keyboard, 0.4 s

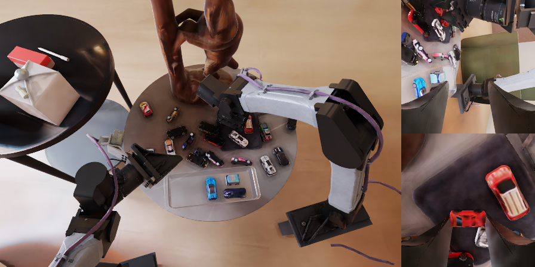R 107 706 381, 24 87 44, 89 -1 -46, 40. L -69 571 197, 68 18 72, 32 -94 -6, 49. Camera 738, 0 90 43, 100 0 0

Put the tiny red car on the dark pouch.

R> z13 L> x1
